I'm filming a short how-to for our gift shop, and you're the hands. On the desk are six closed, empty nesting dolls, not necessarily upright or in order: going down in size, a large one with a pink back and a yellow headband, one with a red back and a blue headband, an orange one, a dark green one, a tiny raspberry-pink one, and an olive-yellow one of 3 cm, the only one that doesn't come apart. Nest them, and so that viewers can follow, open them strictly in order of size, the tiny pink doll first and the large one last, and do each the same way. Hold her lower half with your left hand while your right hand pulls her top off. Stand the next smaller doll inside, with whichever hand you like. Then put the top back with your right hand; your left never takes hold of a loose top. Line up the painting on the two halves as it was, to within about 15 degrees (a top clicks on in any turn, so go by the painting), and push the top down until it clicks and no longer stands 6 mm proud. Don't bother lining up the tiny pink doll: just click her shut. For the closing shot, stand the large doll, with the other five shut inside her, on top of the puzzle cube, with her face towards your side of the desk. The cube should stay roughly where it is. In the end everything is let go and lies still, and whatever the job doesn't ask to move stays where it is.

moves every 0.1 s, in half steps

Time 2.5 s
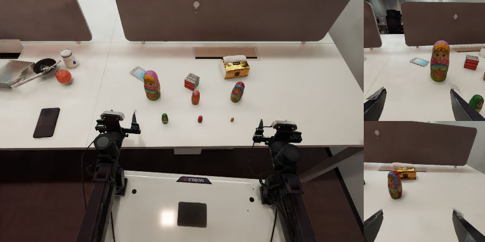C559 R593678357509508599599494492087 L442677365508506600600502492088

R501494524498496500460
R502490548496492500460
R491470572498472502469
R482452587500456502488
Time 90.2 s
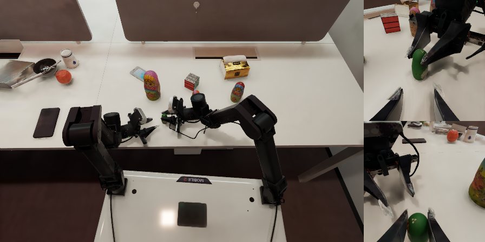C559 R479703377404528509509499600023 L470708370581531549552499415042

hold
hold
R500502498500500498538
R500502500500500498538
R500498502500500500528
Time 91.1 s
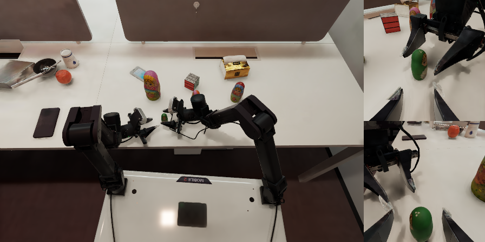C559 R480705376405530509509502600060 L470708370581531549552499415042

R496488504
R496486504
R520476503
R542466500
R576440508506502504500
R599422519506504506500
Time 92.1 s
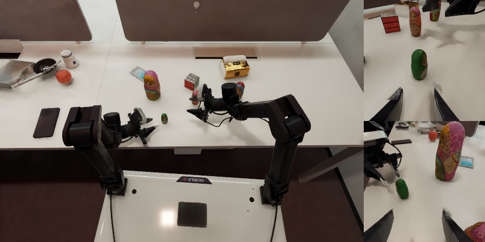C559 R512693387407530520522503598060 L470708370581531549552499415042

R609488563504514502500
R605496563504514504500
R571510559506516504500
R541526552504516502500
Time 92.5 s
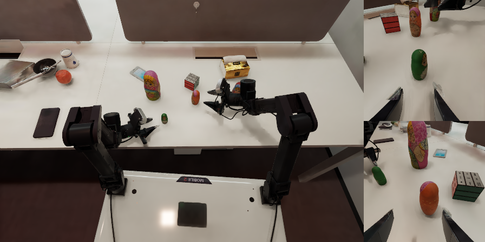C559 R531696398410530531534504594060 L470708370581531549552499415042

R502518534506510502500
R483506525508504502500
R483492517510502504500
R488488511508500502500
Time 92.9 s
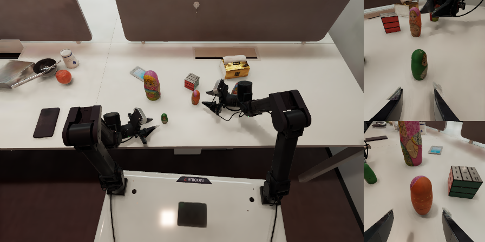C559 R529700401411530534537503593060 L470708370581531549552499415042

R496486508506500502500
R500488506
R498486506
R498486506
R498486506
R498486506
R498486506
R500488504
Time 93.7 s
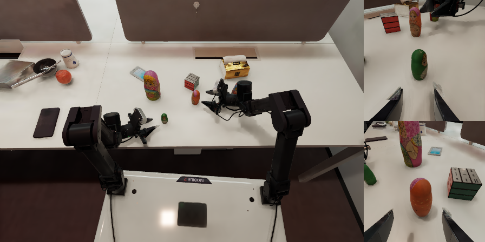C559 R529699402411529534537503593060 L470708370581531549552499415042

R500490504
R500492502
R500492502
R500494502
R500494502
R500494502
R500494502
R500494502
R500494502
R500494502
R500496500
R500496500
R500496500
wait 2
R500496500
hold
R492500504
R482504507
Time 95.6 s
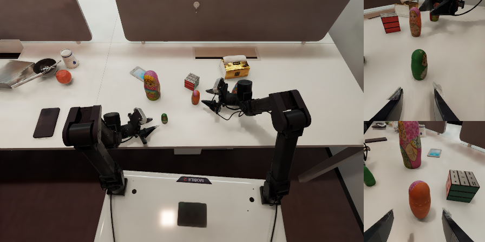C559 R529698402411529535537501593060 L470708370581531549552499415042

R467508516
R455518518
R455518518
R459514518
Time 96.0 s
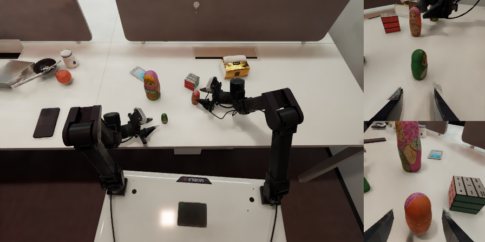C559 R521700406410528534536501593060 L470708370581531549552499415042

R471510515
R481508511
R492508506
R496508504
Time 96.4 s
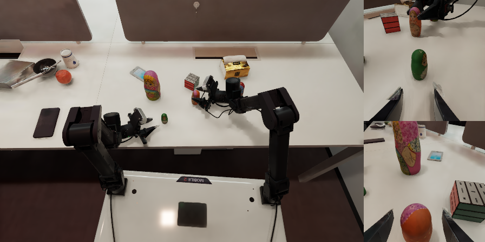C559 R517700407411528535536501593060 L470708370581531549552499415042

R498508502
R498508500
R498508500
R498508502
R498508502
R498506500
R500506500
R500506502
R498506500
R498506500
R498506500
R498506500500500500460
R500506500500500500460
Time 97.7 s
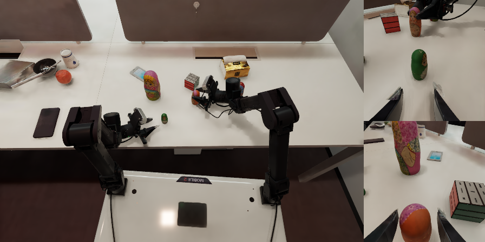C559 R517700408411528535537501593042 L470708370581531549552499415042

R500508500500500500473
R498508500498500498486
R498508498498500498486
R498510498498500498487
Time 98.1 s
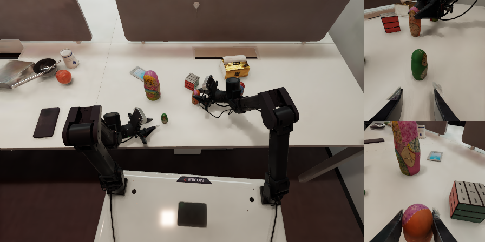C559 R517700408411528535537501593034 L470708370581531549552499415042

R498508500
R500508500
R500508500
R498508500
R498508498
R500508500
R500508500
R498508498
R498508498
R498508500
R500508500
R500508500
R500508500
R500486498 L508482508500508498521
R502464498 L519464517502516498521
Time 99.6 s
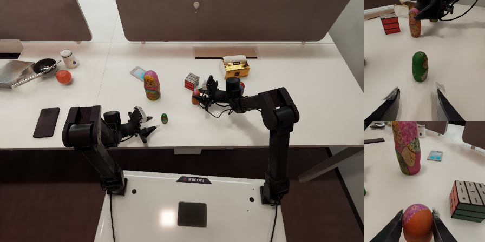C559 R517700407411528535537501593034 L470707371582531548551499414051

R533442484500508500490 L556448535502524498513
R565432471500514500490 L584446550498526498500
R596452461500518500490 L607456555498522500500
R608476455498518500490 L613472555496516500500
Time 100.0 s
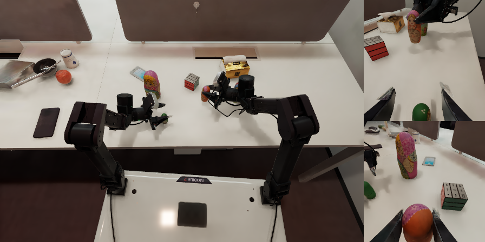C559 R528687403413527542543500590034 L485696380590528534535501406063

R610498449498514500490 L622486546494514500500
R608502447500512500490 L624488544498512500500
R606514449502512500490 L630494534500512500500
R602524449502512500490 L632500530500512500500
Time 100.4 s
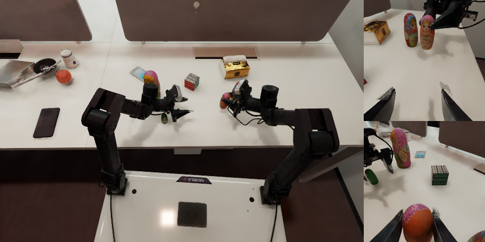C559 R552688392419528552555502584034 L513695387593529521522499402063

R576540460502510500490 L633510518500514500500
R553548471502510500490 L631516510502514500500
R523544485 L626532498500514500500
R508538494 L622540492502516498500
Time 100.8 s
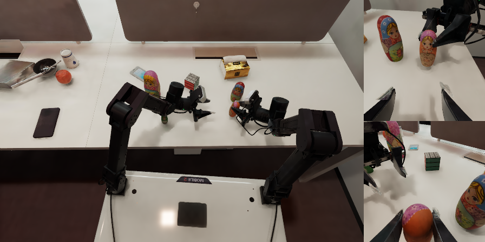C559 R562696387423528557560502580034 L538700387595529509509498400063

R498520498 L598546489502514498500
R498510498 L576546492502512498500
R498504498 L550532502502506498500
R498506496 L534520504
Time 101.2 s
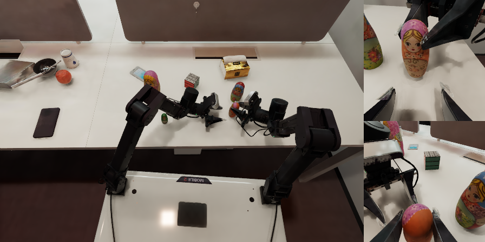C559 R562697388423527557560501580034 L551710385596530500501497400063

R498506498 L518502505
R498506498 L508494506
R498506496 L504492508
R498506496 L502492508
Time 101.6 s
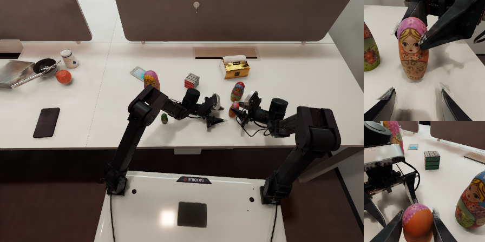C559 R562697388423527557560501580034 L552711385596529500501498400063

R498506496 L502492508
R498506496 L502494508
R498506496 L502492508
R498506496 L502492508
R498504498 L502494506
L502494508
L502494506
L502494508
L502494508
R498504500 L502494506
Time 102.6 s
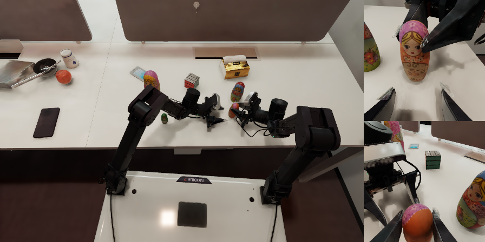C559 R562698387422527557559502580034 L552711385596529500501498400063

R500506500 L502494506
R500510500 L502494508
R500512500 L502494506
R500512500 L502494506
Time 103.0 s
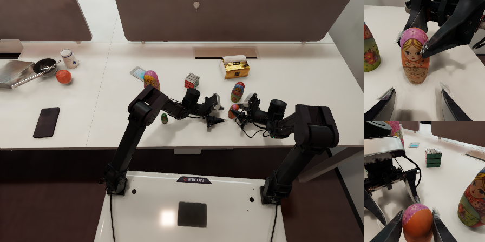C559 R561700387422528557559502581034 L552711385596529500501498400063

R500510500 L502494506
R500506500 L502494506
R500508500 L502494506
R502508500 L502494504
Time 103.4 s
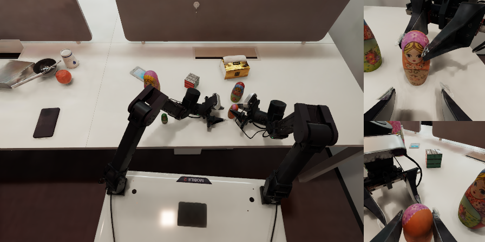C559 R561700387422526556558501581034 L553710385596529501502498400063

R502508500 L502496504
R502506500 L500496502
R502508500
R502508498
R502506498
R502508500
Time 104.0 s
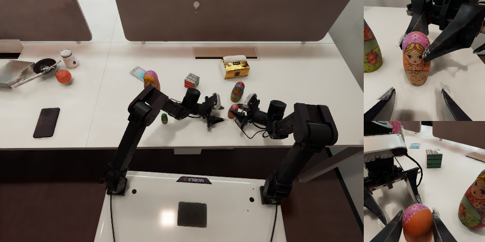C559 R561700387422526556558500581034 L553710385596529501502499400063

R502508500
R502508500
R502508500
R502506500
R502506500
R502508500
R502508500 L508502502
R502506500 L518504503
R502506500 L534510504
R502508500 L546520502
R502508500 L546522500
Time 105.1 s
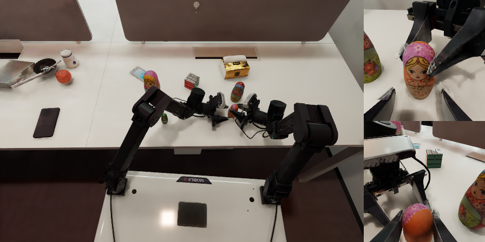C559 R561700387422526556558500581034 L558710387596527502502500400063

R502506500 L542518500
R502506500 L530514499
R502508500 L520514499
R504508500 L510514498
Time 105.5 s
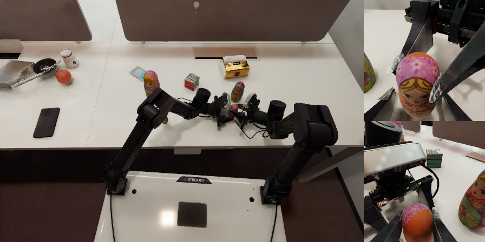C559 R561700387422526556558500581034 L564711387596528502502500400063

R502506500 L504514498
R502506500 L502512498
R502508500 L502512496
R502508500 L502512496
R502506500 L502512496
R502506500 L502512496
R502508500 L502512498
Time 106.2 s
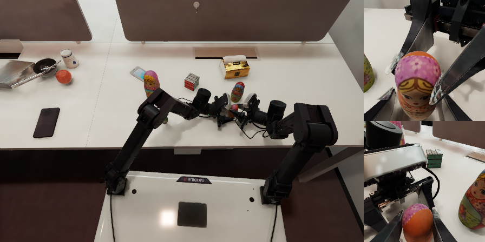C559 R561700387422526556558500581034 L565712387596528502502499400063

R502506500 L502508498
R504506500
R502508500
R502508500
R502506500
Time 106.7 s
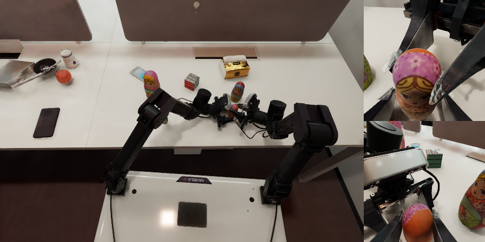C559 R561700387422526556558500581034 L565712387596528502502499400063

R502506500 L500502500500500500460
R502506500 L500502500500500500460
R502508500 L500502500500500500473
R502508500 L500500500500500500487
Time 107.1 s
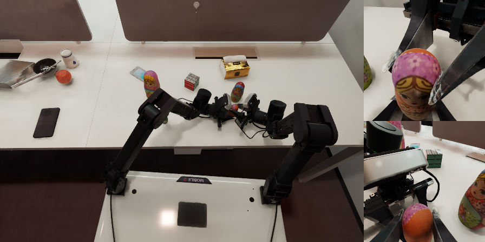C559 R561700387422526556558500581034 L565712387596529502502499400037

R504506500 L500500500500500500487
R504506500 L498502500500500500488
R502508500
R502506500
R502506500
R502508500
R502506500
R502506500
R502508500
R502506500
R502506500
R502508500
R504508500
R504506500
R504506500
R502502500 L500504500
R504498500 L500506500
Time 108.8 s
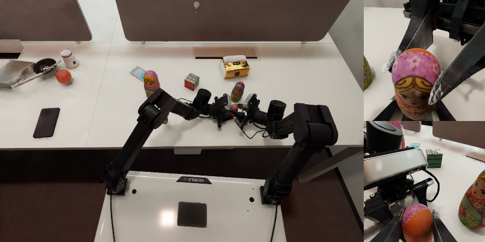C559 R561700387422527556558501581034 L565712387596528501502499400037

R504488500 L500506500
R502478500 L500506502
R502464502 L498506504
R500452504 L498508504
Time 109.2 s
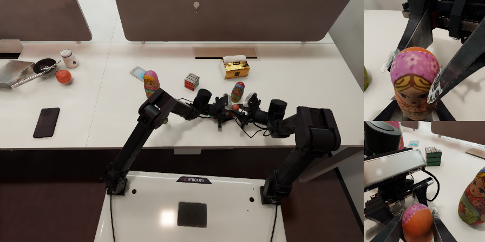C559 R562698386423530557560503580034 L566711386597526499500499400037

R504438504506498502490 L496508506500496506490
R506428506506498504490 L494510506498494506490
R536456502 L498500504
R564478501
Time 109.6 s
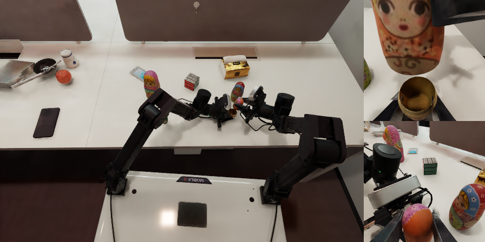C559 R566688388423528558561502580034 L565712386596527501501499400036

R580488502
R576490500
R556496499502494500490
R536496496502494500490
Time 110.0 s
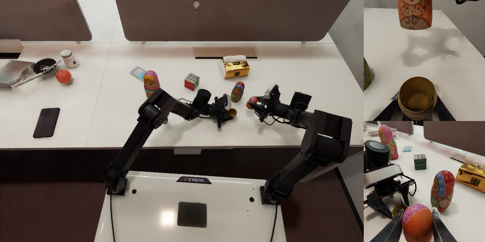C559 R580688389424528558561502579034 L565712387596528501502499400036

R514494495
R504494498
R498494500
R498492500
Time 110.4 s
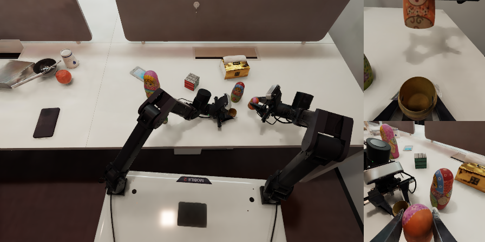C559 R581688388423529557560502580034 L565712387596528502502499400036

R498492500
R498492500
R498492500
R498492500
R498492500
R500492500
R500494500
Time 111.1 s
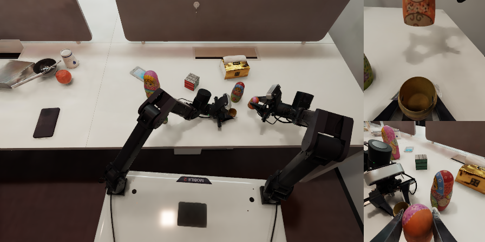C559 R581687388422528557559502580034 L565712387596528502503499400036

hold
hold
hold
L500500498500502502528
L500500498500502500528
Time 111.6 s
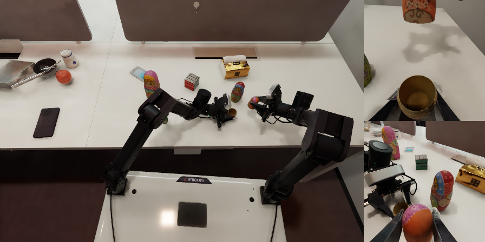C559 R581687388422527557559502581034 L565713387596529502503498400043

L502498500502502500520
L504488504506500496500
L504488504506500496500
L504488502506502496500
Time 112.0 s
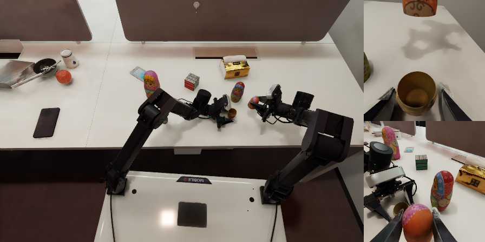C559 R581687388422527557559502581034 L564714386595531502503497400063

L506486502506502494500
L504486502506502494500
L506486502506502494500
L504486502506502496500
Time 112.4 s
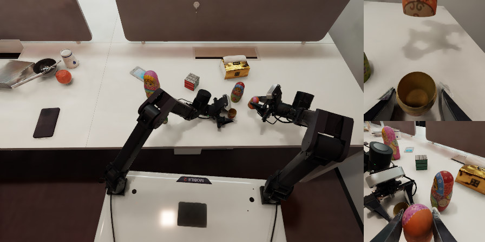C559 R581687388422527557559502581034 L564714386595531502503497400063

L504486502506502496500
L506488502504502496500
L506486502506502496500
L504486502506502496500
L504486502506502496500
L504486504506502496500
L504486504506502494500
L504486504506502494500
L504486504506502494500
L504486504506502496500
L504486504506502496500
L504486504506502496500
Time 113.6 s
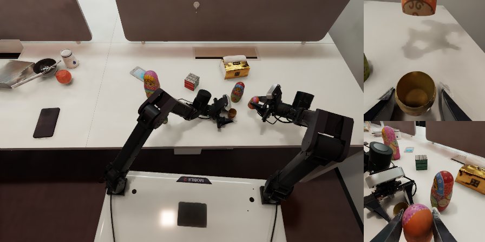C559 R581687388422527557559502581034 L564714386595531502503497400063

L504486504506502494500
L504486504506502494500
L504486504504502496500
L504488502
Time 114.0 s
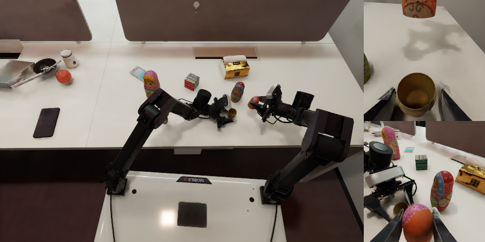C559 R581687388422527557559502581034 L564714386595531502503497400063

L482478501
L460468500
L424444498504500496500
L402428495506498494500
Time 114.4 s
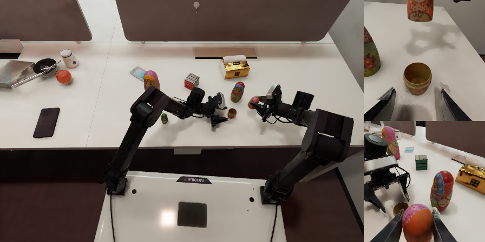C559 R581687388422527557559502581034 L554709386595532503505496400063

L389426489506494494500
L385434483506490496500
L381450478506486498500
L379460478506484496500
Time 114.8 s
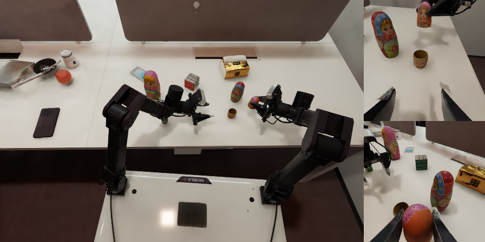C559 R581687388422527557559502581034 L531699382594532513514497401063

L379470476506484496500
L379474476506486498500
L379480476506486498500
L377486474504486498500
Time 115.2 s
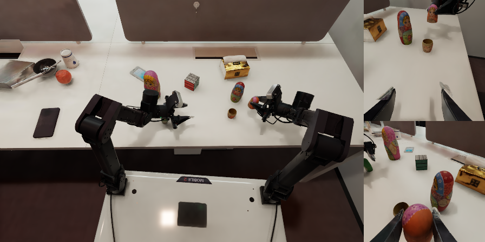C559 R581687388422527557559502581034 L506695378592531525527499404063

L377496472502484498500
L376498470502484500500
L379508472502484500500
L383514472502482500500
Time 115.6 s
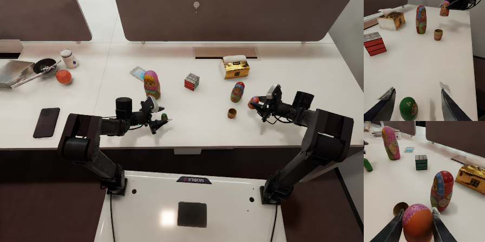C559 R581687388422527557559502581034 L484695374587531537539499408063

L413528480502480500500
L443536489502480500500
L482530503504488498500
L505520514504494500500
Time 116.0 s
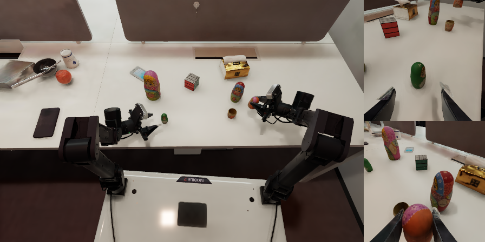C559 R581687388422527557559502581034 L472702371582533548551498414063

L511506514
L504500508
L500498504
hold
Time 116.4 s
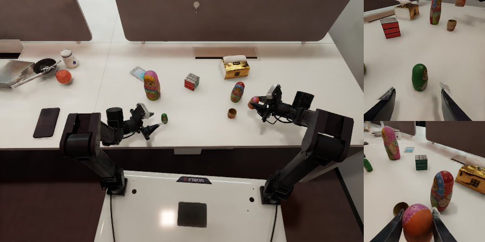C559 R581687388422527557559502581034 L473703372581532549552499415063

hold
L508502506502500498488
L514504509502500498488
L527506519502500500492
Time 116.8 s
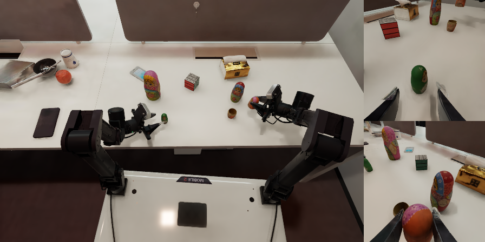C559 R581687388422527557559502581034 L475704373581532549552499414052

L535510524
L537508526
L533504526
L525500521
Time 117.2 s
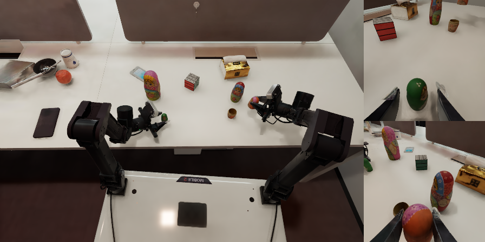C559 R581687388422527557559502581034 L481706377581532548551499414051

L517498515
L508498510
L502498506
hold
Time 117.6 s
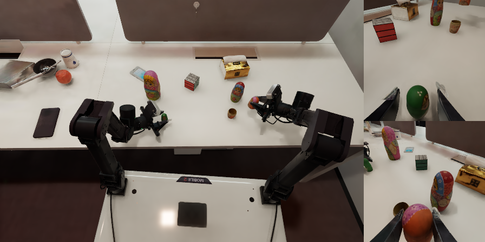C559 R581687388422527557559502581034 L483706378581532549552499414051

hold
hold
L500498502502500498460
L500498502502500498460
L500498500500500500473
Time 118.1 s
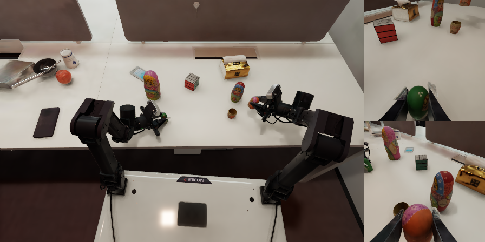C559 R581687388422527557559502581034 L483706379581532549552500415027

L500498498500500500484
L500500498500500500485
L500500500500500500485
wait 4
L502474500500502500490
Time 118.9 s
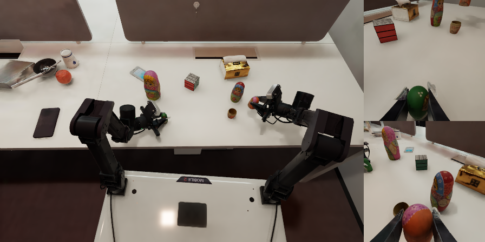C559 R581687388422527557559502581034 L483705379581532549552499415026

L504450500500504500490
L546438504500516500490
L588444502496526500490
L618460502496528502490
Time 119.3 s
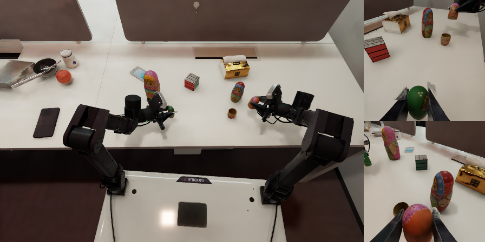C559 R581687388422527557559502581034 L494694380586531540542500409026

L622474506496522502490
L627486508496518502490
L627488512496516502490
L629486514498516502490
